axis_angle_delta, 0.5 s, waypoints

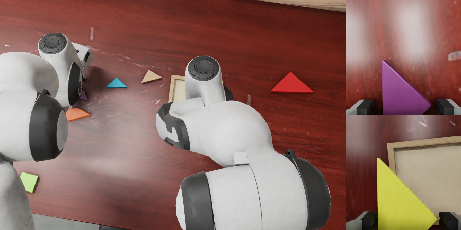R 515 -65 79, 1 -5 -100, 100 -1 1, 67. L 538 321 15, -1 0 -100, 99 -16 0, 64. Camera 91 -64 1226, 33 6 -94, 19 -98 0

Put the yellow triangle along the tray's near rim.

right position: 1.7 2.1 -1.9; rotation: -0.07 0.13 0.99 4.3; gripper: 6.1
left position: 0.0 0.0 0.0; gripper: 6.5
